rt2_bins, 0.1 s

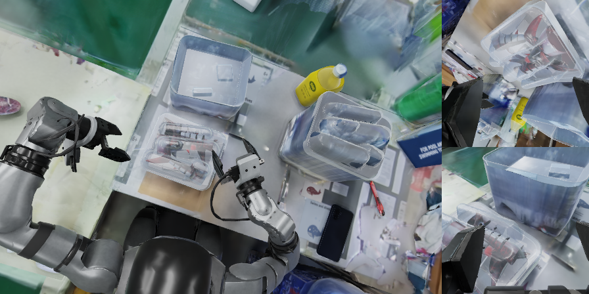R 300 -83 155, 80 51 -32, 54 -84 0, 79. L 255 173 164, -5 -64 -76, 74 49 -46, 76. Camera 151 30 843, 21 -13 -97, 16 -97 16

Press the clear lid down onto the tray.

0 128 128 128 128 128 128 0 128 128 128 128 128 128 10
